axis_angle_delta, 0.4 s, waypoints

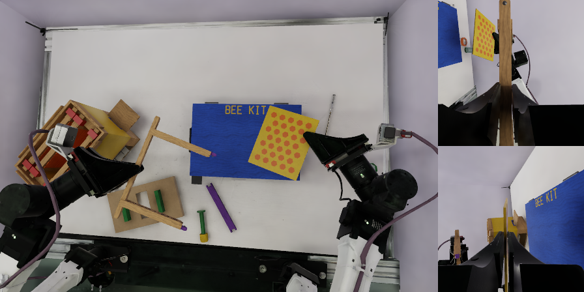R 388 -316 237, 83 53 -19, -8 -22 -97, 3. L 308 51 358, 59 -80 -14, 1 -17 99, 14. Camera 327 -194 896, 5 13 -99, 4 -99 -13

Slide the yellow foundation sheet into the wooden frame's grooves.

right position: -2.4 0.8 6.3; rotation: 0.99 -0.07 0.08 10.4; gripper: 0.0
left position: 5.2 -2.7 -0.5; rotation: -0.98 0.22 -0.04 3.7; gripper: 0.0
